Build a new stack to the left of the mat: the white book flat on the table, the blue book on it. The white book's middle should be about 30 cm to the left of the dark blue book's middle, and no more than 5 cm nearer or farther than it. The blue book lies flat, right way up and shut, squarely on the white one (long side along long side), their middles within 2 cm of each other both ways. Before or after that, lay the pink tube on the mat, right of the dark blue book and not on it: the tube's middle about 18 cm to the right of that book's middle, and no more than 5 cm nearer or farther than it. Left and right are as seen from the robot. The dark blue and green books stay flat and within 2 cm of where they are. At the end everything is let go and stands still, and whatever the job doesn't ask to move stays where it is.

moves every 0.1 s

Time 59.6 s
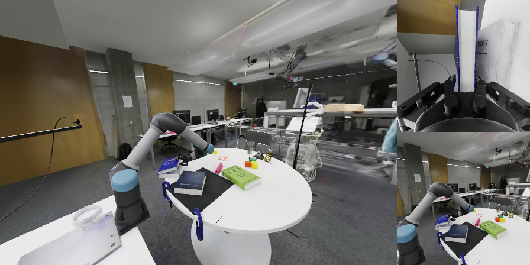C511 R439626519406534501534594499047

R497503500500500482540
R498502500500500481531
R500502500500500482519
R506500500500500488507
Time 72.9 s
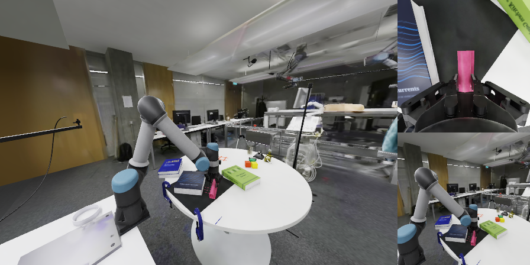C511 R520637440500600500596500471027

R499507499
R499507500
R499506500
R500506500
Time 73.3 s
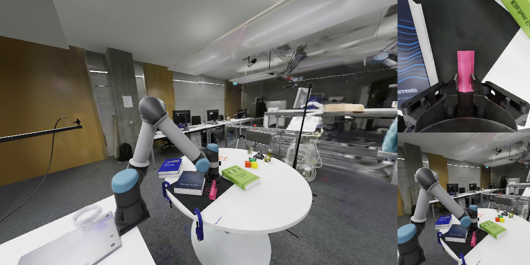C511 R520638440500600500596500471027

R499505500
R499505500
R499505500
R499505500
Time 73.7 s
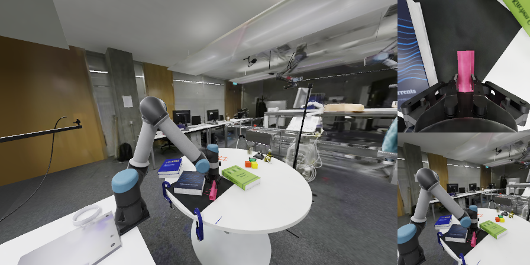C511 R520639440500600500596500471027

R499505500
R499505500
R500505500
R499505500
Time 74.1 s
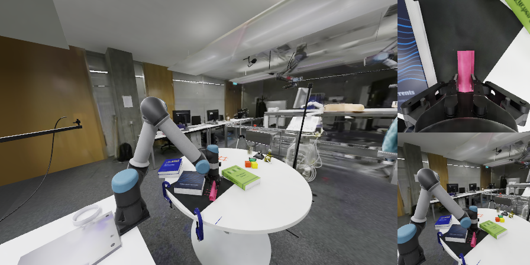C511 R519640440500600500596500471027

R499505500
R499505500
R500505500
R500503500
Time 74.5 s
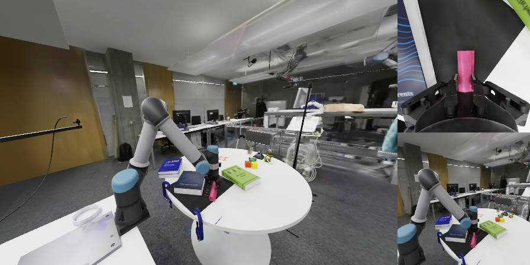C511 R519641440500600500596500471027

R500503500
R500502500
hold
hold
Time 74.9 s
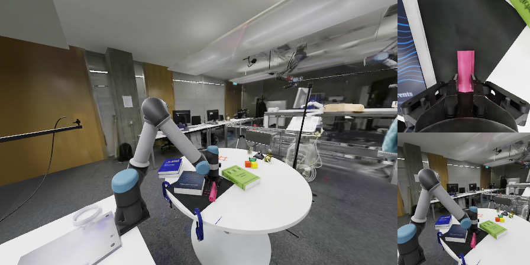C511 R519642440500600500596500471027

hold
R500499500500499500540
R500499500500499500540
R500487500500500500540
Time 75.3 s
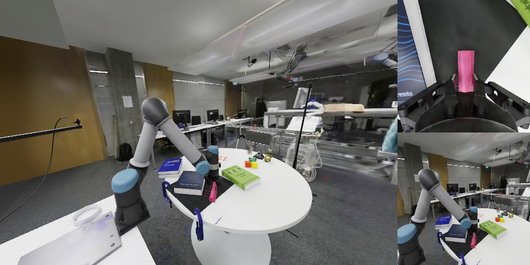C511 R519642440499600500596500472043

R500475500500500500540
R500459500500500499536
R501452500500500499524
R501446500500500499511
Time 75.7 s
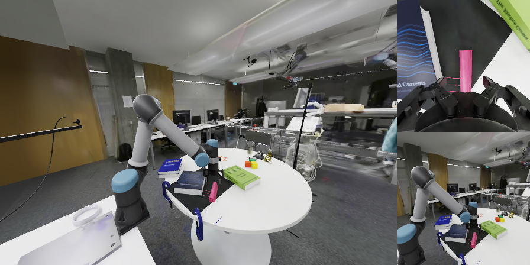C511 R519628440500600500596500471085

R501446500
R500465500
R501484500
R501498500
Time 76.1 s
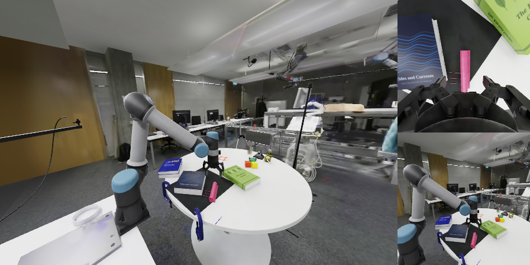C511 R519617440500600500596500471085

hold
hold
hold
hold
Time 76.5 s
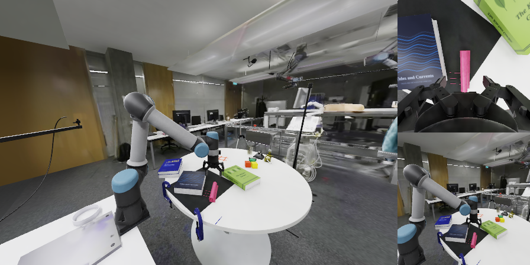C511 R519617440500600500596500471085

hold
hold
hold
hold
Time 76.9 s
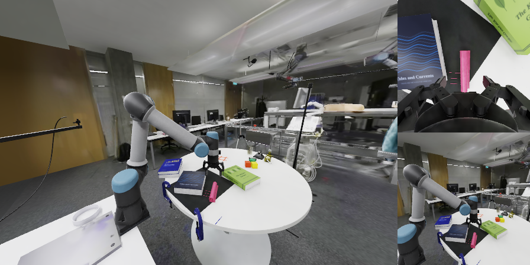C511 R519617440500600500596500472085

hold
hold
hold
hold
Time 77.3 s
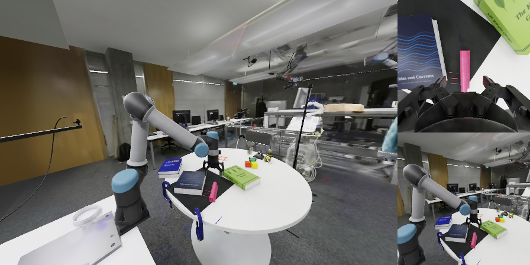C511 R519617440500600500596500472085

done
